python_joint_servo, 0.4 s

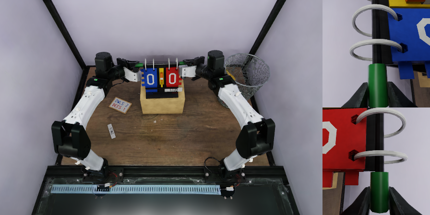R joints 15 92 82 -10 -23 -85, 458 -106 331, 73 61 -32, 39 2 92, 20. L joints -11 92 79 -8 34 85, 453 129 329, 67 -68 -29, -39 0 -92, 20. Camera -172 3 959, 52 1 -86, 0 -100 -1
right.servo_j([0.269, 1.600, 1.426, -0.167, -0.408, -1.481])
right.gripper.move(0.020)
left.servo_j([-0.201, 1.599, 1.387, -0.141, 0.585, 1.481])
left.gripper.move(0.020)

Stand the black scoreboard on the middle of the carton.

right.servo_j([0.271, 1.589, 1.400, -0.170, -0.388, -1.478])
right.gripper.move(0.000)
left.servo_j([-0.211, 1.596, 1.350, -0.112, 0.572, 1.467])
left.gripper.move(0.000)
